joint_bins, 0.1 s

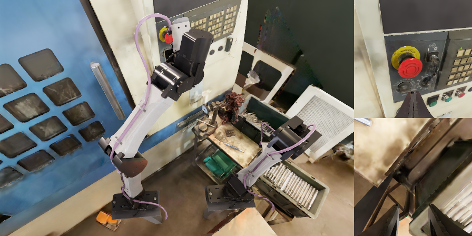R joints -60 117 44 -12 -5 -50, 158 -452 92, 12 -4 -99, -16 -99 2, 29. L joints -50 103 134 -49 -59 -18, 375 -12 701, 97 17 -15, 18 -98 5, 0. Camera -145 14 1046, 56 -2 -83, -8 -100 -3

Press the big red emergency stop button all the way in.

144 126 120 139 126 127 85 128 128 129 128 128 128 0
